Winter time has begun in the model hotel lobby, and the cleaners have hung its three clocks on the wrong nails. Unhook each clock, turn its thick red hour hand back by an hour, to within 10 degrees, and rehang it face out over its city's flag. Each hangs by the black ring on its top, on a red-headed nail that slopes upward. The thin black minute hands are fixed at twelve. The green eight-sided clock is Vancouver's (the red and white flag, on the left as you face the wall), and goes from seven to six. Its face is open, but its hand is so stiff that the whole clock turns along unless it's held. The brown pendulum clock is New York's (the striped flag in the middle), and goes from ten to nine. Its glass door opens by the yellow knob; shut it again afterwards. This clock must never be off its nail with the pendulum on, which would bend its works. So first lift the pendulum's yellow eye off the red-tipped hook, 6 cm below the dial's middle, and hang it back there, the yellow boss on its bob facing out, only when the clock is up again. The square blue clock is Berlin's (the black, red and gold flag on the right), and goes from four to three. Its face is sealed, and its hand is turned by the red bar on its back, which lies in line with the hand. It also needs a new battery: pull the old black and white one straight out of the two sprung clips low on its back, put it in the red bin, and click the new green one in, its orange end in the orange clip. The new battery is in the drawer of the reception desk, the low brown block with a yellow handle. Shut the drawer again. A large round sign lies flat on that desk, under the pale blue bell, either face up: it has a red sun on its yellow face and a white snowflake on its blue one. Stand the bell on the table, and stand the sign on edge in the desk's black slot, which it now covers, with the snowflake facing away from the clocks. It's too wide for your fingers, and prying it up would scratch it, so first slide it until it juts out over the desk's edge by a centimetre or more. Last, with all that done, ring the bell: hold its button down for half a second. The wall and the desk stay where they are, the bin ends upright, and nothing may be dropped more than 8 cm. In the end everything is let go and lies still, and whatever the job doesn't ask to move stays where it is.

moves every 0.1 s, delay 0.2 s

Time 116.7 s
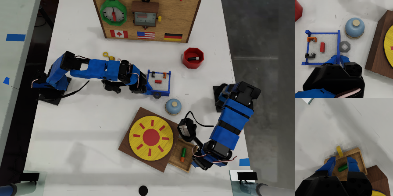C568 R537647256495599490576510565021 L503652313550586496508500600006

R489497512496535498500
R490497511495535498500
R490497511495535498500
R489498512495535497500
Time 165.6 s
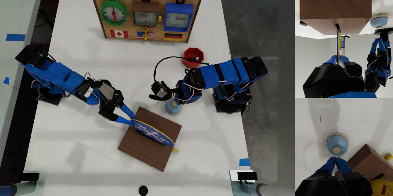C568 R526639299489599496477501597000 L493625283585532457455499411005

L497519500503501504497
L497517501503500505497
L497515500503500505497
L497516500504501505497
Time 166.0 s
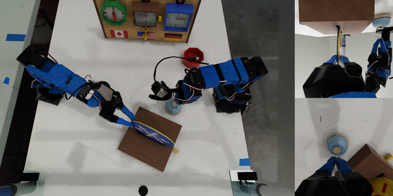C568 R526639299489599496477501597000 L493627282586528456455499411005

L497515501503501505497
L497516501503500505497
L497514500503500505497
L497511500502500504497
L498510501502500504497
L498508501502500503497
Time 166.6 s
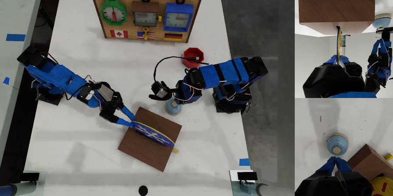C568 R526639299489599496477501597000 L493627282586527456455499411005

L498507501502500503497
L498507501
L499503501
L501496500
L501496500
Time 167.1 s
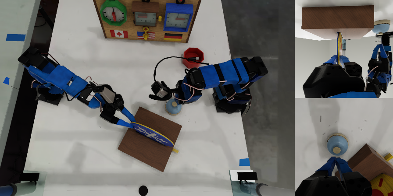C568 R526639299489599496477501597000 L493630282584532457455498411005

L500496499
L500497499
L501497500
L501497500
L500498500
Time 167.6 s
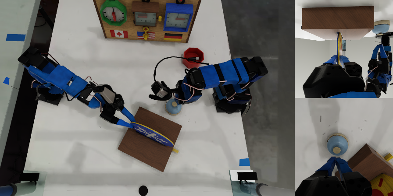C568 R526639299489599496477501597000 L493631282584532457455498411005

L501497500
L501498500
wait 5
R500512499 L500499500500500499517
R500523498500499500500 L500499500500500499517
R502518498 L494498500499501500513
R502506499 L489494499499502500500
L483490505499501499506
L479486509499501498506
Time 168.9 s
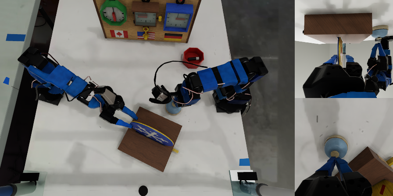C568 R526644298488599496476501597000 L491633283583537457455498411019

L474483513499500498509
L471482515499500498506
L483488508
L496495501
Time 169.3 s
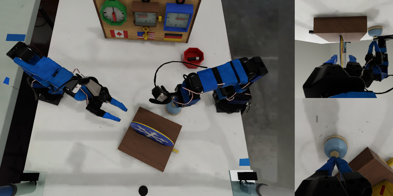C568 R526644298488599496476501597000 L481629288582537457454498411028

L500496499
L500496499
L500496499
L500495499
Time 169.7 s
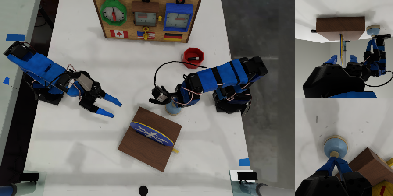C568 R526644298488599496475501597000 L478627289582537456454498411029

L500496499
L500497499
L500498500
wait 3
R500505500
R500509501
R501510501
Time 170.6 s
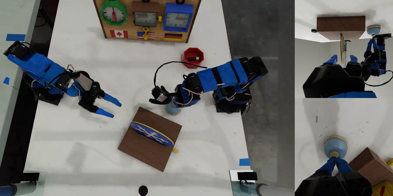C568 R526645298488599496475501597000 L478627289582536456454498411029

R501509501
R502509501
R505511501
R506508502
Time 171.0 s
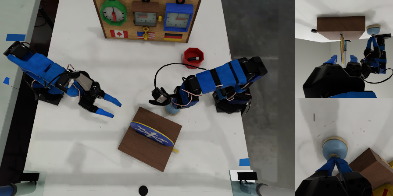C568 R525648298485599495475501597000 L478627289582536456454498411029

R506507502501500496500
R507507502501500496500
R506506502501500496500
R506506502501500495500
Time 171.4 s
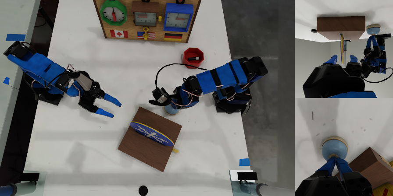C568 R524648297482598495475501597000 L478627289582536456454498411029

R507507502501500495500
R506506502501500496500
R505505502501500496500
R505505501501500496500
R505505501501500497500
R505505502501500497500
R505505502501500497500
R505505501501500496500
R505505501501500496500
R505505502501500496500
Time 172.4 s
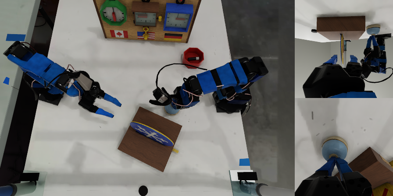C568 R524648297482598494475501597000 L478627289582536456454498411029

R505505502501500496500
R504505501501500497500
R504505501501500497500
R503494501501500497500
R502484501
R501476500500499500514
R495470499498499507509
R498462498495498520528
R504456497492497531521
